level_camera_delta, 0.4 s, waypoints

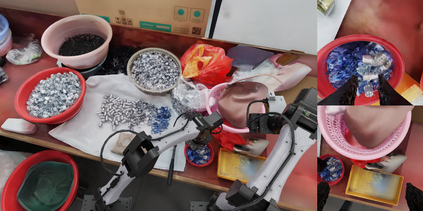R 377 624 328, 2 89 45, 100 -1 -3, 94. L 191 866 346, 17 98 6, 87 -18 47, 28. Camera 947, 0 84 55, 100 0 0

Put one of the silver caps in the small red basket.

R500500500500500500501 L336476555502540511499
